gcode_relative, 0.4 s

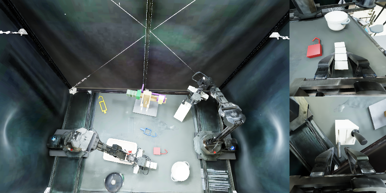R 297 -358 127, -35 22 -91, 53 85 0, 34. L -137 -53 21, -21 -84 -50, -97 24 0, 36. Camera -205 21 1227, 44 -2 -90, 1 -100 3

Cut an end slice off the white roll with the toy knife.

T1 G91 G1 X-0.1 Y0.2 Z0.3 A0.0 B0.0 C0.0 S0.0
T2 G91 G1 X0.0 Y0.0 Z0.0 A0.0 B0.0 C0.0 S31.7
